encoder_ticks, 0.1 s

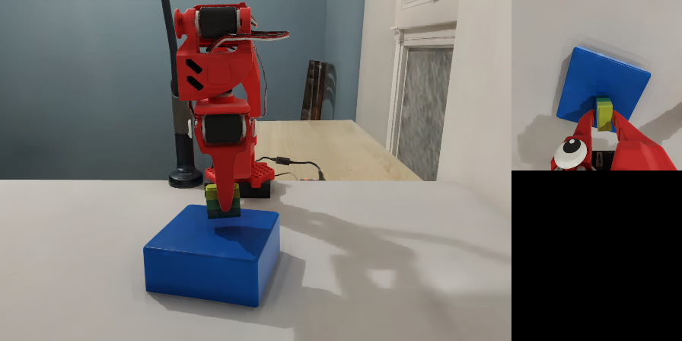R joints -3 14 -11 88 8, 228 9 81, -2 1 -100, -99 -13 2, 15. Camera 574 54 215, -95 -5 -30, -5 100 -1
2011,2212,1922,3050,2135,15

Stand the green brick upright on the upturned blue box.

2029,2205,1956,3016,2107,0
